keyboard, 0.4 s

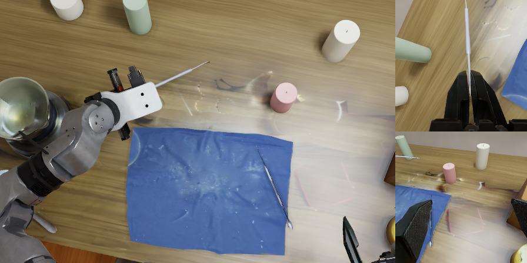R 278 792 54, -19 29 94, 98 6 18, 82. L -103 853 284, 38 74 55, 35 43 -83, 2. Camera 973, 0 97 24, 100 0 0

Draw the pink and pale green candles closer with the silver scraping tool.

L> a22 r5 w4 k1 q4 x2
